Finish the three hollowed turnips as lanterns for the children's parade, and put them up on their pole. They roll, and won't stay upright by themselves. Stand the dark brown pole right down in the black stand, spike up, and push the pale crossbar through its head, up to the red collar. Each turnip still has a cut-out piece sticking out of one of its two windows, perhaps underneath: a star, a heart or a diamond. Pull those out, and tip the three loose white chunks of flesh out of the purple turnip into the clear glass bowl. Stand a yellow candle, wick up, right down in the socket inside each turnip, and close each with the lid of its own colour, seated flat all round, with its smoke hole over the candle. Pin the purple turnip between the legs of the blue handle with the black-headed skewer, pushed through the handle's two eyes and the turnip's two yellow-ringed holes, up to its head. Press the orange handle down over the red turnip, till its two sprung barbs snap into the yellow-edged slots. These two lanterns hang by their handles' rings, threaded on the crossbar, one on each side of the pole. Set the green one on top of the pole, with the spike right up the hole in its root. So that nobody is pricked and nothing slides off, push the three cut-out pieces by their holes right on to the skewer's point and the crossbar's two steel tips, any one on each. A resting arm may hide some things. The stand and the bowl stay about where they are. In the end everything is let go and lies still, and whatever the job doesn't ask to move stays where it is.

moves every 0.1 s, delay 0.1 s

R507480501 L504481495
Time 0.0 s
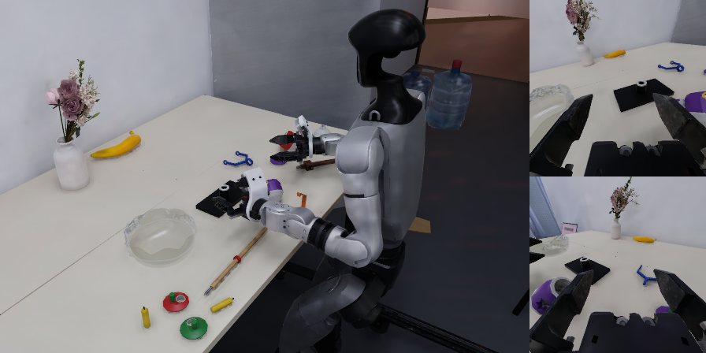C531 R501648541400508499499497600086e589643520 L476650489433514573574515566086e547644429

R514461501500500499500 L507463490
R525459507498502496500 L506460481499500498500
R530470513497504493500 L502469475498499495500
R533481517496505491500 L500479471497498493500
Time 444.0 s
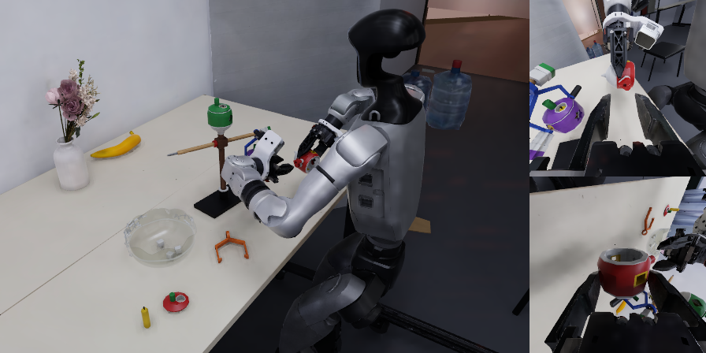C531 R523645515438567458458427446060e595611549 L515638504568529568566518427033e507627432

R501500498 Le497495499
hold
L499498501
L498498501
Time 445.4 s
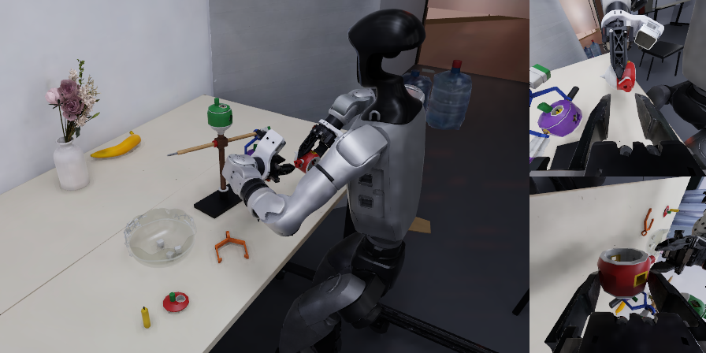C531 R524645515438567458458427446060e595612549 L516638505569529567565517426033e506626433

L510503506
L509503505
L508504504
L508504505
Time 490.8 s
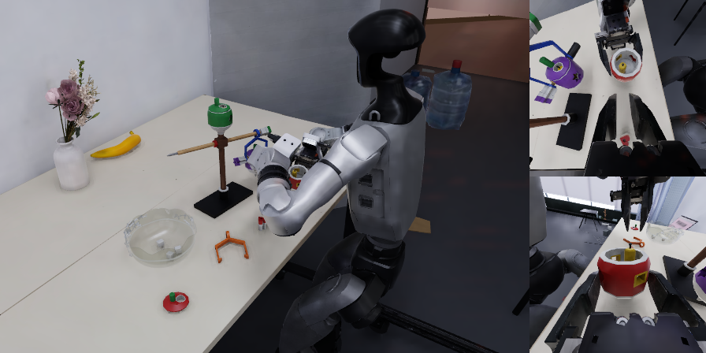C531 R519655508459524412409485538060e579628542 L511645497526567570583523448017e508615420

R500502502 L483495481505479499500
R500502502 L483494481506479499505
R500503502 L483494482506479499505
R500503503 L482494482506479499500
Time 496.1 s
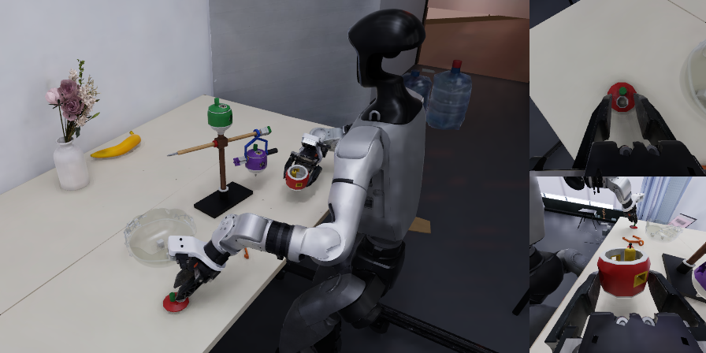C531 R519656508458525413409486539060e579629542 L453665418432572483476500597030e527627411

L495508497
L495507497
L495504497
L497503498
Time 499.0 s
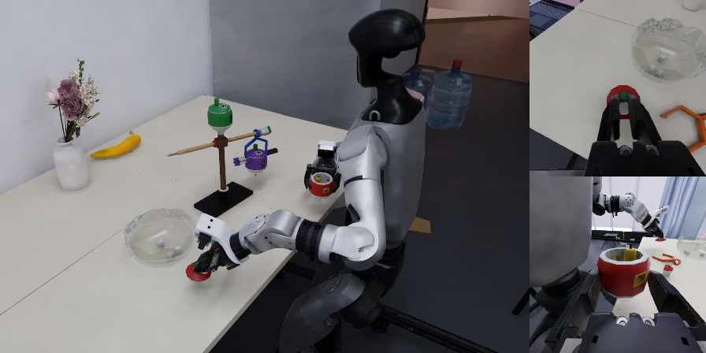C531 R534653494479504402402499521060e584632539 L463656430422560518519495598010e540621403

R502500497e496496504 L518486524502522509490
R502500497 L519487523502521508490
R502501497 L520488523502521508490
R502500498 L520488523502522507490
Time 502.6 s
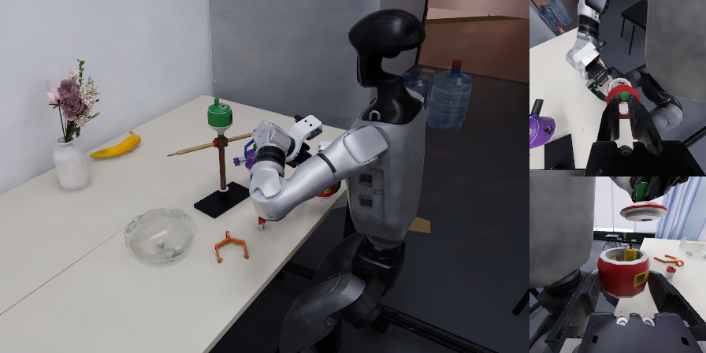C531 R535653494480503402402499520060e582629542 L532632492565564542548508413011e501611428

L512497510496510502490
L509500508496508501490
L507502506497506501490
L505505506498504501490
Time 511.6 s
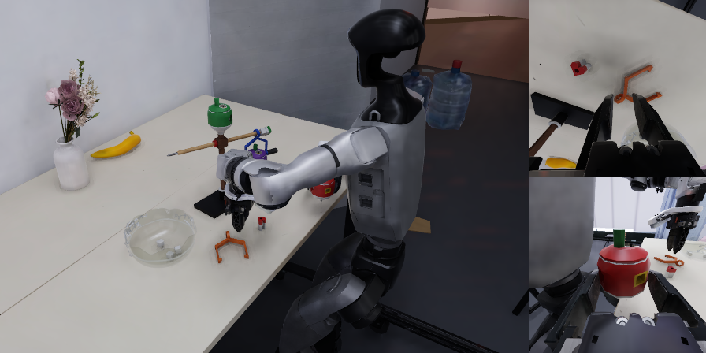C531 R535653494480503402402499520060e582629542 L486661466500600508472508404026e502601424

L494501497
L496500498
L498499499
L498499499
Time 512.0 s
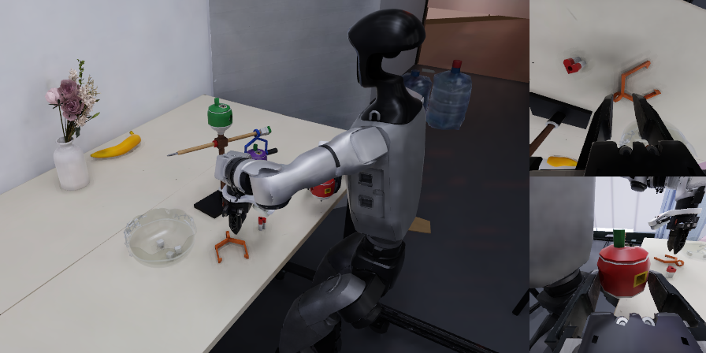C531 R535653494480503402402499520060e582629542 L485662465498600508471507405026e502602424

L498499500
L498499500
L498499500
L498499500
L498499500
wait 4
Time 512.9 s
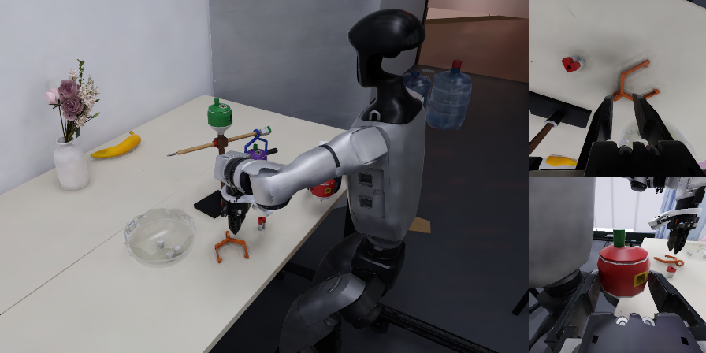C531 R535653494480503402402499520060e582629542 L485662465498600508471507404026e502602424

hold
L500507501
L500514501501500500500
L499518500501501500500
L498515499
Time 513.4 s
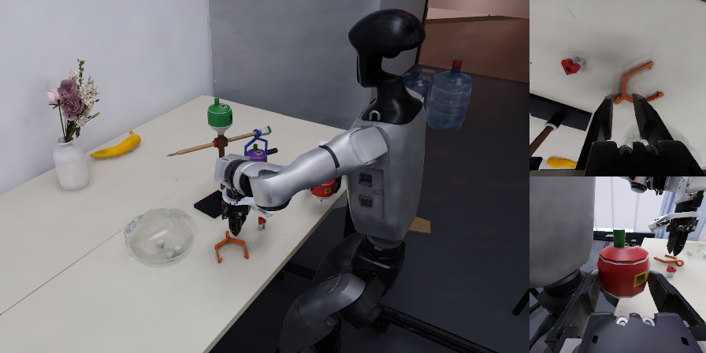C531 R535653494480503402402499520060e582629542 L485664465499600509471508405026e501603424

L499513499
L500511498
L500510499
L499510499
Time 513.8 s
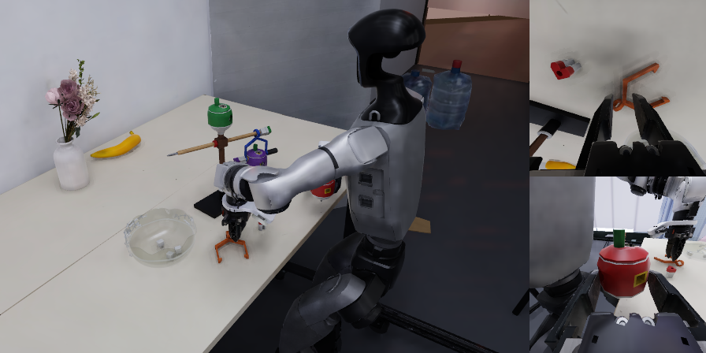C531 R535653494480503402402499520060e582629542 L485668466499600510470509405026e501605425

L499510499
L499509498
L500506498
L500503498
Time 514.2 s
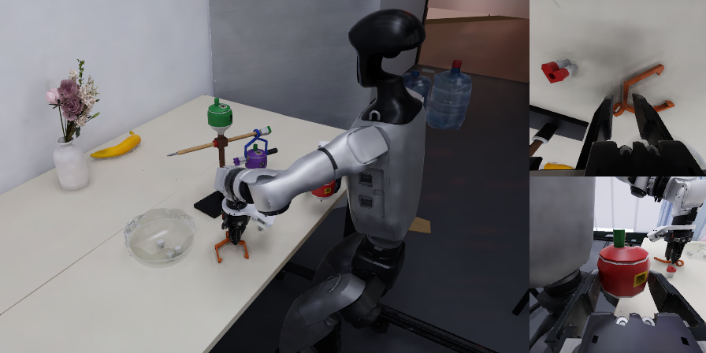C531 R535653494480503402402499520060e582629542 L485671466499600510470509405026e501606426

L500502498
L500502498
L501502498
L501502498
L501502498
L500502499
L500502499
L500502498
L500501498
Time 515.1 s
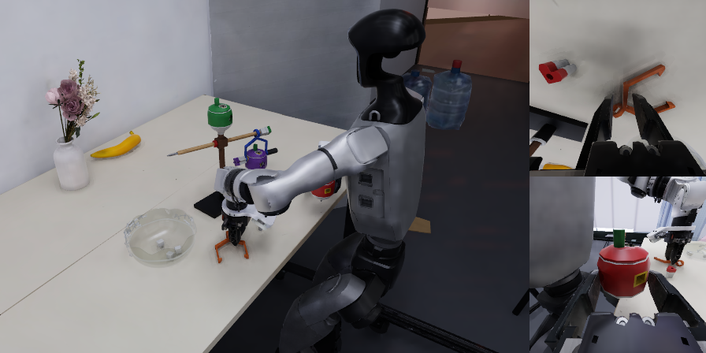C531 R535653494480503402402499520060e582629542 L484671466499600509471509405026e501607426

hold
L500501498
L500501498
L500501498
L500501498
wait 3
L501501500500500500474
L501500500501500500474
L500500500501500500487
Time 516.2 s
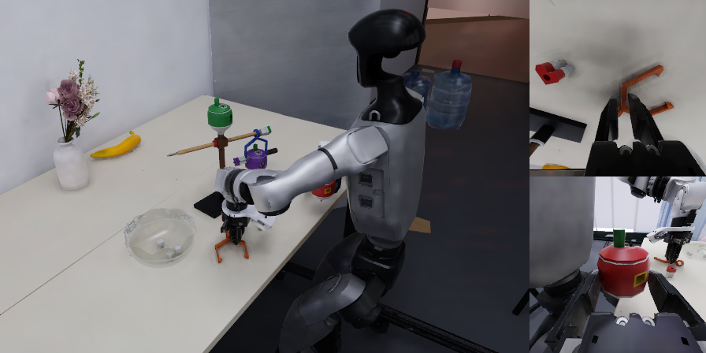C531 R535653494480503402402499520060e582629542 L484672465498600509471508405009e501607426

L500500500500500500495
L500500501500500500495
L500500501500500500495
hold
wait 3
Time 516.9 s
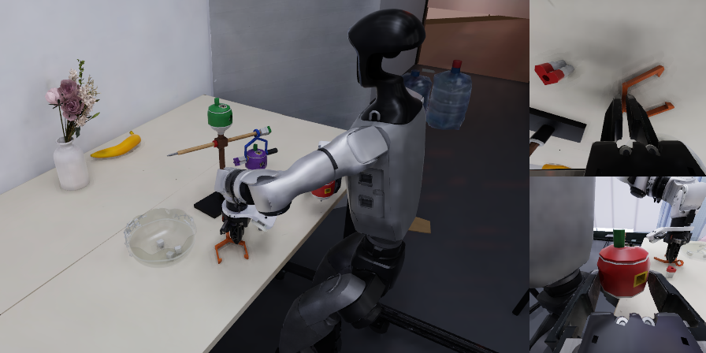C531 R535653494480503402402499520060e582629542 L484672465498600509471508405006e501606425

R499486501500499500490 L501485501501501499495
R497472501499497500490 L502470502502501499495
R496461501498497499490 L509465507508505496495
R495459500497497499490 L516470512513508494495
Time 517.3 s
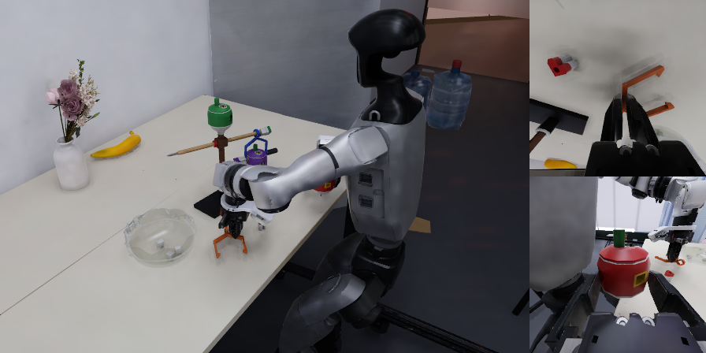C531 R535647494483504402402498517060e582626544 L484666465498599510471509405006e501604424

R497473500497498499490 L520474515517511492495
R498487499 L521474516518512492495
R498496500 L521474515519512492495
R499497501 L521474515519512492495
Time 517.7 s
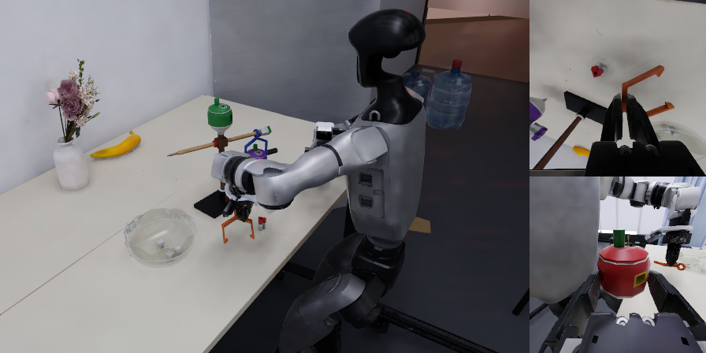C531 R534639494485502401401499515060e581622547 L490657470509595528462529413006e503600421

R499498501 L521475514518513492495
R499498501 L521475513517513493495
R498498501 L520476511517512493495
R498498501 L519476511517512493495
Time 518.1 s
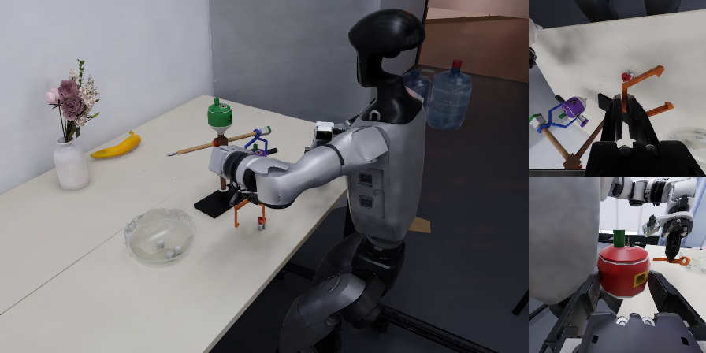C531 R534639494485502401401500515060e581622547 L497648475523586546453551428006e504598420

R499498501 L520476511517513493495
R499498501 L519476511517513493495
R499498501 L520476510517513493495
R498499502 L519476510517513494495
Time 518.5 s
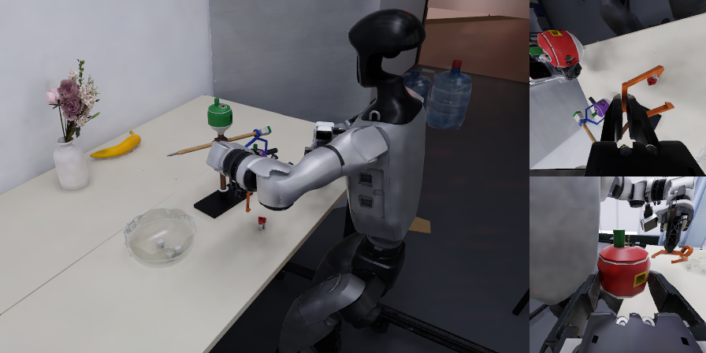C531 R534639494485502401401500515060e581622547 L505640479538572558449569448006e504599420

R498499502 L519476510517513494495
R498499502 L520477510517513494495
R499499501 L520477509517513493495
R499498501 L520477508517514494495
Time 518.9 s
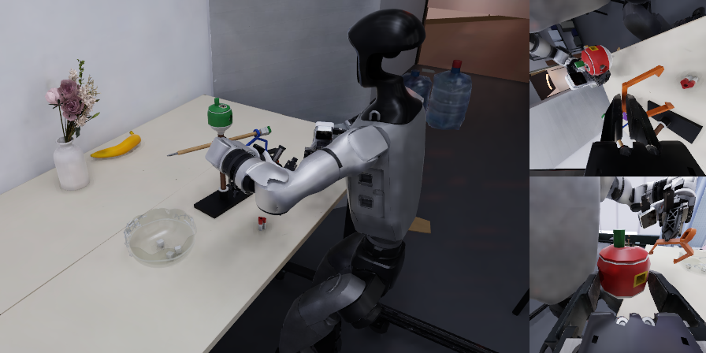C531 R534639494485502401401500515060e581622547 L512633483553556564449581472006e503603421

R499499501 L520477508516514494495e496507508
L519478507516514494495e496505508
L521480507515514494495
L522482508515514493495
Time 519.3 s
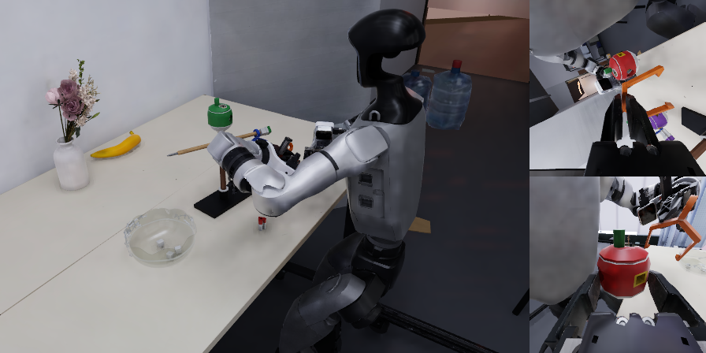C531 R534639494485501401401500515060e581622547 L519625486568538563453588498006e502607425

L522480507515515493495
L521480506515515494495
L521481505514515494495e496505514
L520482504514514494495e496501512
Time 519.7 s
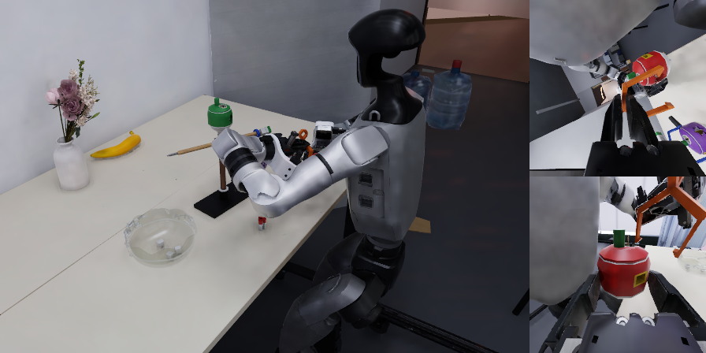C531 R534639494485501401401499515060e581622547 L527618489581520555463590523006e500613431

L514489503509510496495
L513491503508509496495
L512491503507508496495
L512491503507508496495e497497507
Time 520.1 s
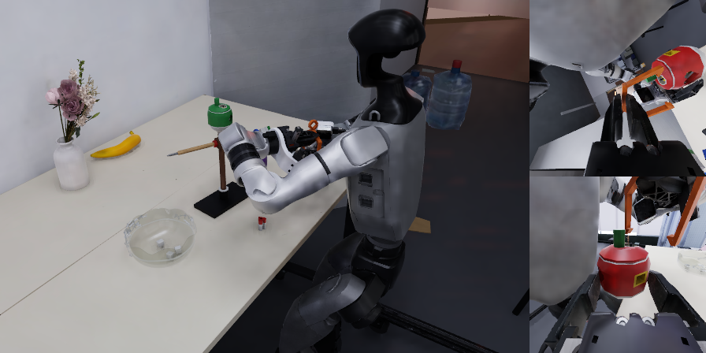C531 R534639494485501401401499515060e581622547 L532614491588509546472588537006e499613434

L510492502506507497495e497492503
L507495501504505498495
L507500501503504498495
L506503501503504498495
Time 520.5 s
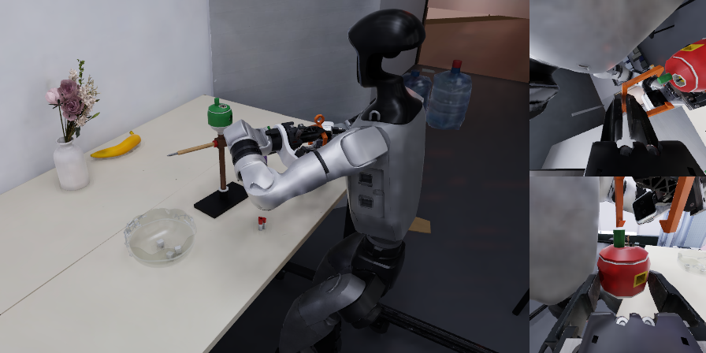C531 R534639494485501401401499515060e581622547 L534612492592503540478587545006e498612436

L507505501504504498495
L506506500503504498495e500501501
L505505500502503499495e499497499
L503503500
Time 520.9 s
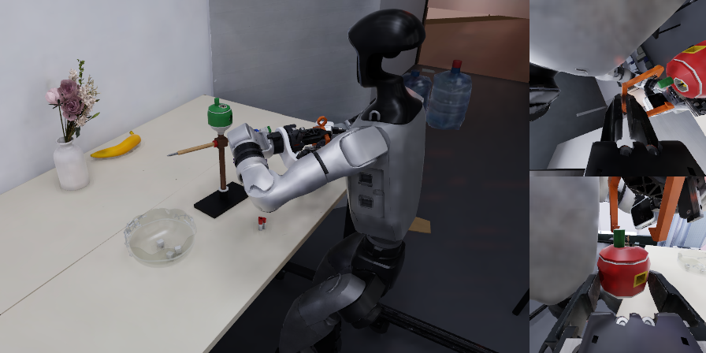C531 R534639494485501401401500515060e581622547 L536613492593500537481585549006e499614437

L502500499
L501499499
L501499499
L502499499
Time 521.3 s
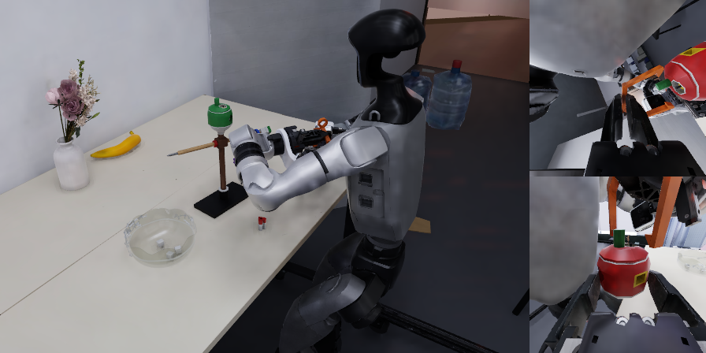C531 R534639494485501401401500515060e581622547 L537614492593499536482585549006e499613437

L501498499
L501498499
L501498499
L501499499
hold
hold
hold
L501498499
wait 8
L501503500
L502506499
L501506499501500501495
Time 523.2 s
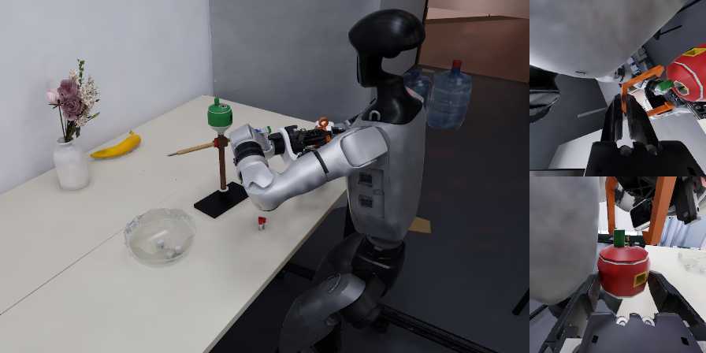C531 R534639494485501401401500515060e581622547 L537614492594499535482585549006e499613437

L501508499
L502508499
L502507499
L501504500
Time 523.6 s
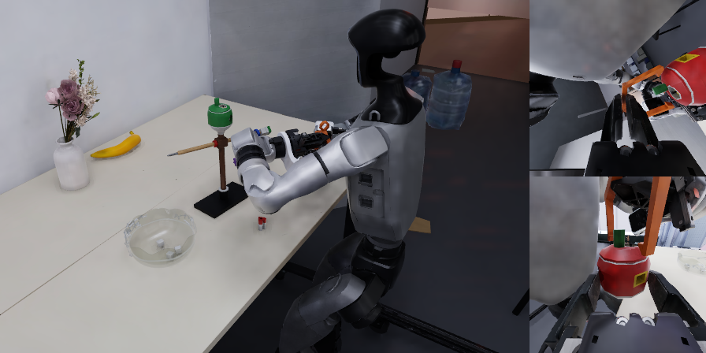C531 R534639494485501401401500515060e581622547 L537616492594500535481585550006e499614436

L500502500
hold
hold
L500502500
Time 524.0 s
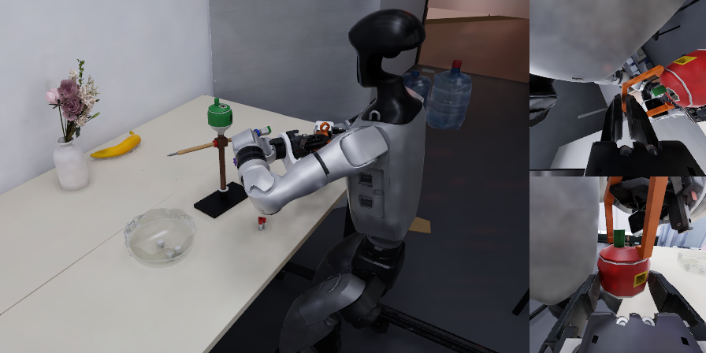C531 R534639494484501401401500515060e581622547 L538616491594500535481584550006e499615436

L500503501
L500505501
L500507501
L499507501
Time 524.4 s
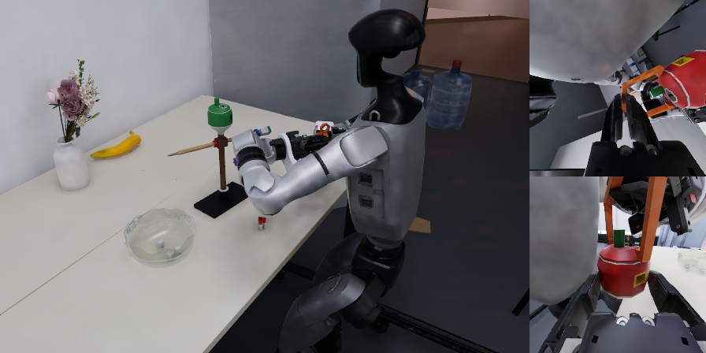C531 R534639494484501401401500515060e581622547 L538617491594500535482584550006e499615436

L499508501
L499509501
L500508501
L500509501
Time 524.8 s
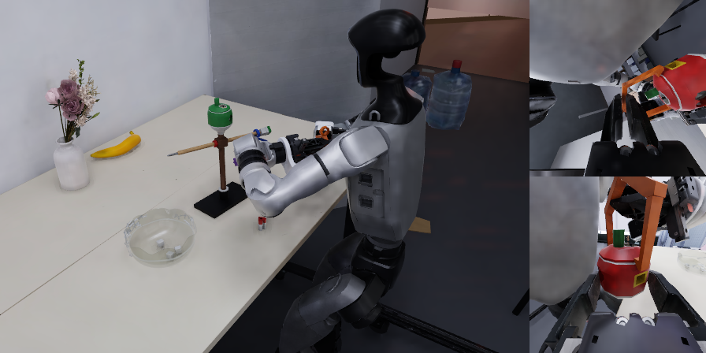C531 R534639494484501401401500516060e582622547 L538619492594499535482584551006e500616436

L500512501
L499512501
L499511501
L499511501
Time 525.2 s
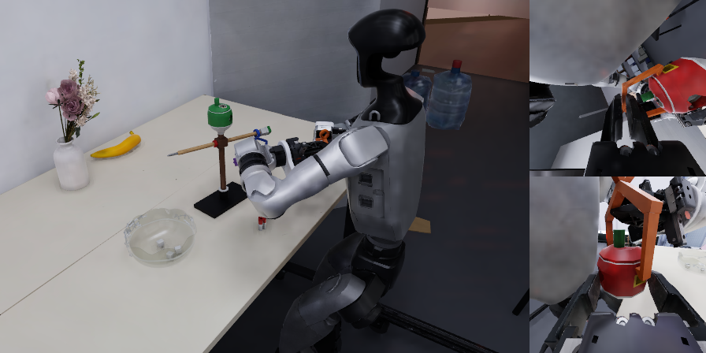C531 R534639494485501401401500515060e582622547 L538621492594498534483584552006e500617436

L500511501
L500509501
L500504500
L500502500
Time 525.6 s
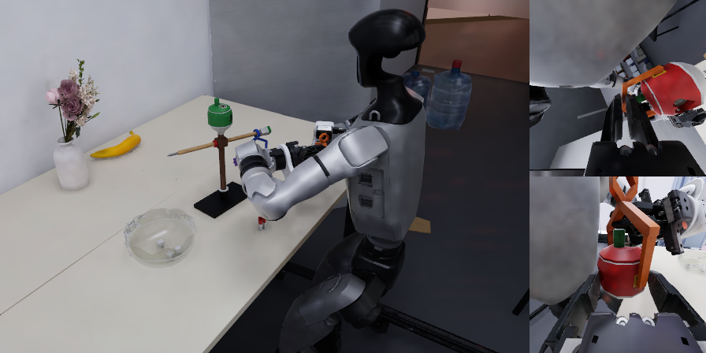C531 R534639494485501401401500515060e582622547 L538624492594499535482584551006e501618436

L500502500
L500502500
L500502500
L500502500
L500502500
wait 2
L500499500
L500496500
L500494500
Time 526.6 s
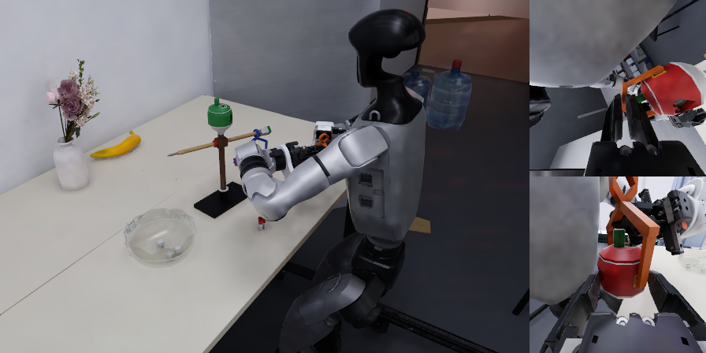C531 R534639494485501401401500515060e582622547 L538624492594499535482584551006e501618436

L501492499
L501492499
L501493499
L500494499
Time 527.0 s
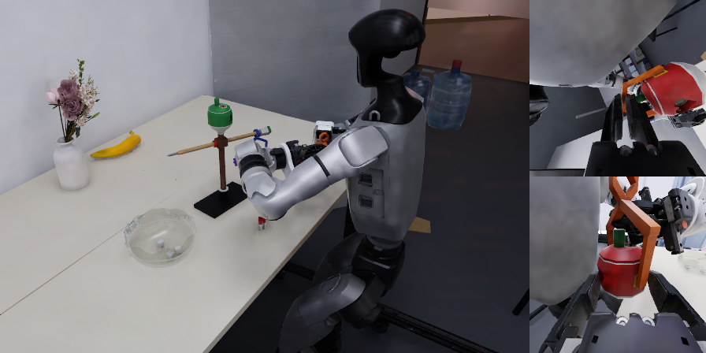C531 R534639494485501401401499515060e581622547 L538623492593500536481585549006e501618436

L500495499
L500495499
L500495499
L500495499
L500495499
L500495499
L500495499
L501496500
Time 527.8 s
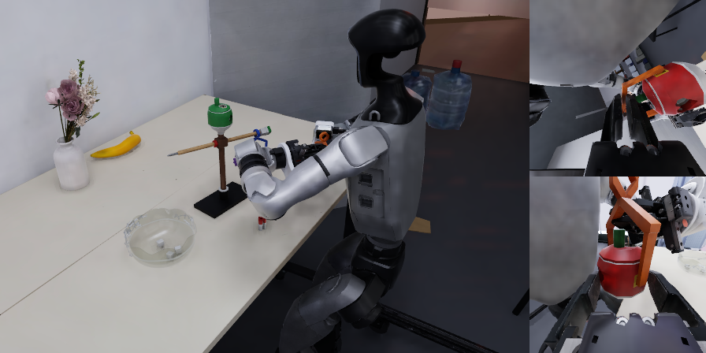C531 R534639494485501401401499515060e581622547 L538623492593500536481585549006e500618436

L501497500
L500497500
L500498500
R500500500501500499517 L500498500
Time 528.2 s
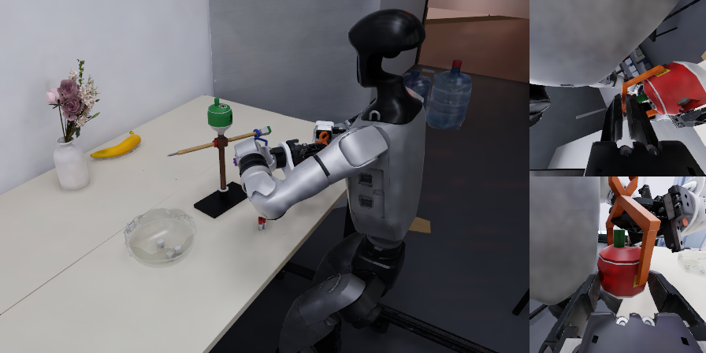C531 R534638494485501401401499515060e581622547 L538623492593500536481585549006e500617436

R500500500501500500517 L500498500
R500500500500500500512
hold
hold
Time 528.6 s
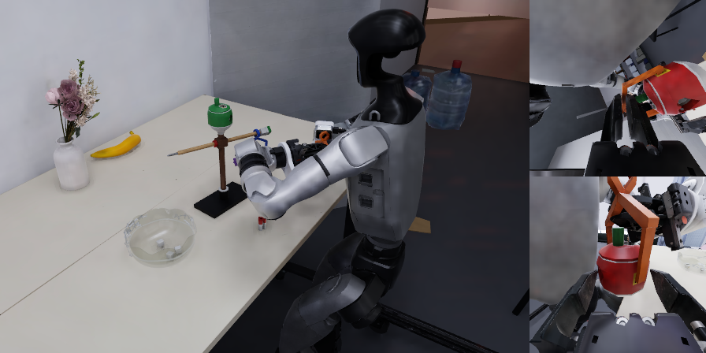C531 R534639494484502401401500516076e582621547 L538622492594500535481585550006e500617436

hold
hold
R502499512
R504499525
R505499535
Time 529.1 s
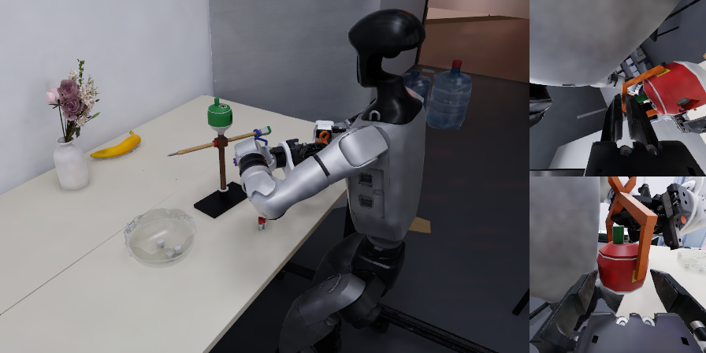C531 R534639496485502401401499515076e582621547 L538622492594500535482585550006e500617436

R505499537
R503499525 L485497498501493502495
R501499513 L470495496501485504495
R500499504 L473496497501486503495
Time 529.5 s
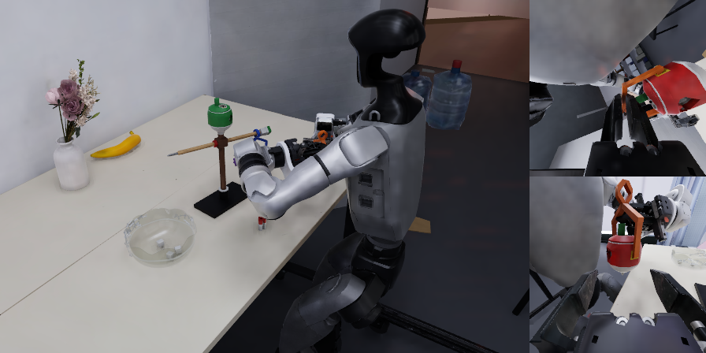C531 R535639506485501401401499515076e582620548 L535622491592501539478584549006e500616435

R500500502 L472494497502486502495
L468493496502484502495
Re498493503 L471496497501485502495
Re498493504 L470495497502485501495
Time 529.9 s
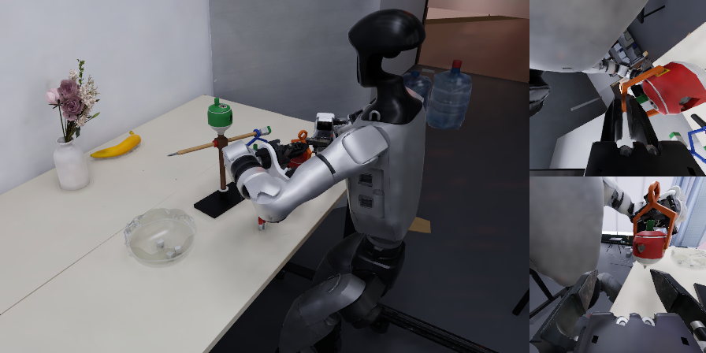C531 R535638507485501401401499515076e582620548 L524621490583505556465583544006e502612427

L466494497503483501495
L470496497502485502495
L469496497502485501495
L465496496503482501495
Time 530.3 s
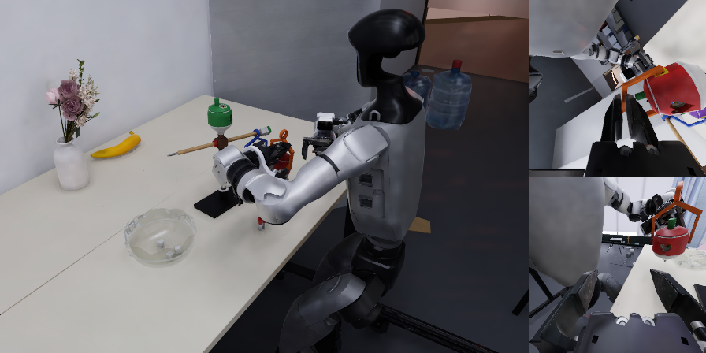C531 R536638507485501401401499515076e582619548 L514619489571505570456581539006e503610423

L469497496502484501495
L468497497502484501495
L464497497503482500495
L469499496502485500495
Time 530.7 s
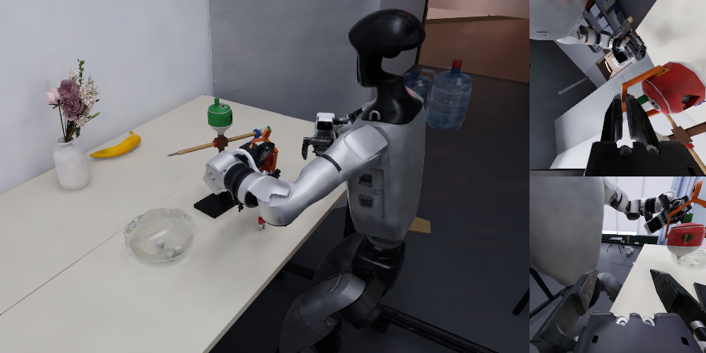C531 R536638507485501401401499515076e582618549 L503619488557503582449580533006e505609421

Re497494503 L467499496502483500495
Re497494503 L463498496502481500495
L470498497501484500495
L468498496501484500495
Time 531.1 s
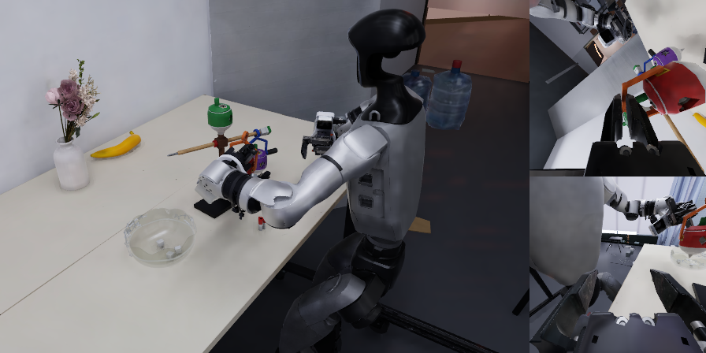C531 R535638507485502401401499515076e581617549 L492619487540501592444579524006e506610419

L464499496502481499495
L470499496502485499495
L470499497502484499495
L465500497502481499495
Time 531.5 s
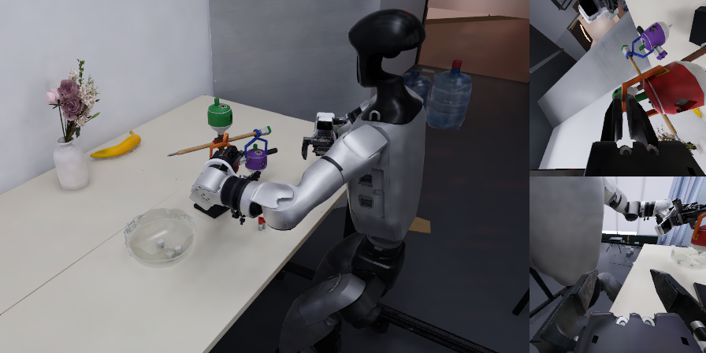C531 R536638507485501401401499515076e581617549 L482619487522499597441580514005e506611419

L458500496502477498495
L456500496502476498495
L457500496501476498495
L458501496501475497495
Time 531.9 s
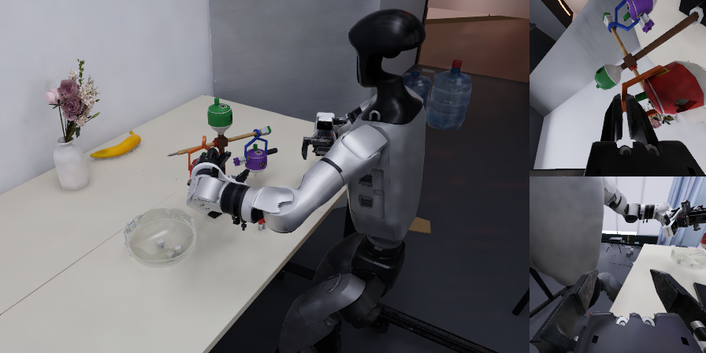C531 R536638507485501401401499515076e581617549 L469620486497497600442581501005e507613419

Re497495502 L459501496500475497495
Re497494502 L461501496500476498495
L474498497500484499495
L478499498500486500495
